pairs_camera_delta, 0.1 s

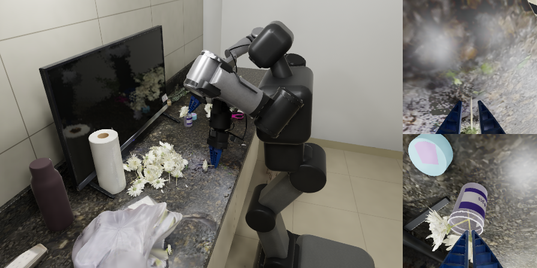R -58 -119 1471, -48 81 33, 59 58 -57, 4. L 53 125 1186, -10 98 17, 43 20 -88, 18. Camera 720, 0 -87 -50

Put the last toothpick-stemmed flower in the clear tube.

R: position x=+12 y=-21 z=-9 rotation rx=+0.1 ry=-0.2 rz=+0.2 grip=+1 | L: position x=+1 y=+2 z=+0 rotation rx=+0.0 ry=+0.4 rz=+0.2 grip=-18
